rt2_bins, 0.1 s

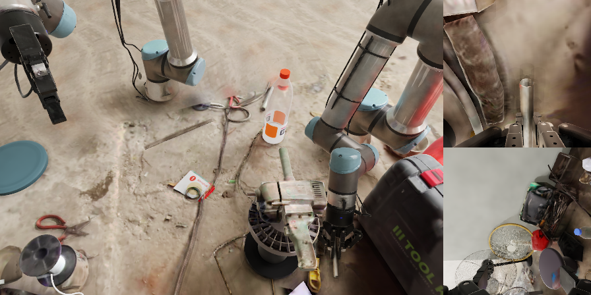R 690 -135 605, 57 74 -37, -13 -36 -92, 88. L 486 423 24, 47 23 -85, -18 97 16, 15. Camera 926 230 943, -59 -23 -78, -36 93 0

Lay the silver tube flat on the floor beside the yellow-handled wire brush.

0 128 128 128 128 128 128 1 128 128 127 128 128 128 255
